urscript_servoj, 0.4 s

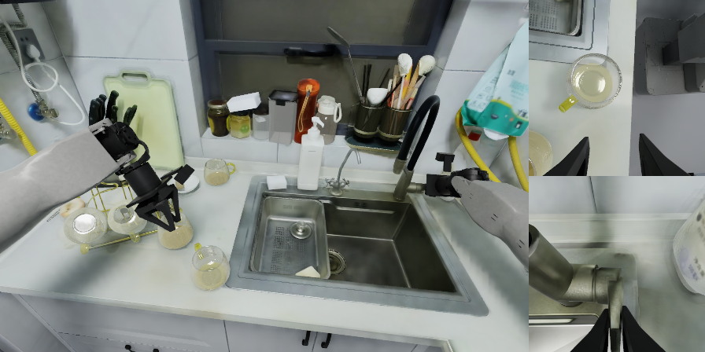R joints -49 -43 41 56 -63 -38 -9, 858 -497 88, 75 -8 -65, -11 -99 -1, 11. L joints 66 59 -64 -89 16 30 96, 571 271 201, -25 -46 -85, -97 5 26, 39. Torso joints -414. Base. Camera 152 62 637, 81 0 -59, 1 -100 1
servoj([-0.8571, -0.7568, 0.7168, 0.9780, -1.0971, -0.6659, -0.1576]) # right
rq_move(224) # right
servoj([1.1559, 1.0346, -1.1254, -1.5531, 0.2814, 0.5189, 1.6674]) # left
rq_move(145) # left
set_torso([-0.414])
set_base([0.000, 0.000, 0.0000])

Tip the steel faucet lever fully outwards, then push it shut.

servoj([-0.9007, -0.7776, 0.7585, 0.8574, -1.0739, -0.6274, 0.1394]) # right
rq_move(255) # right
rq_move(144) # left
set_base([0.000, 0.000, -0.0003])
